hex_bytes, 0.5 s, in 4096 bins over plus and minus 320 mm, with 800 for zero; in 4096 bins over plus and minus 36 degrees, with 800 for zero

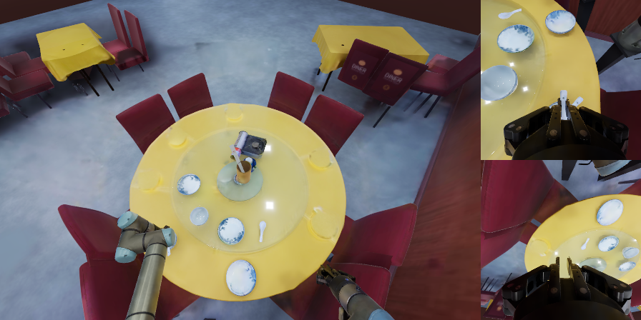R 330 818 39, 2 89 46, -100 0 5, 19. L -390 1099 180, 34 93 -15, -40 0 -92, 11. Camera 1224, 0 83 55, 100 0 0

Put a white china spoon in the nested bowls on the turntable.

800800800800800800C677EC7FC84D7F780A7F7FFA
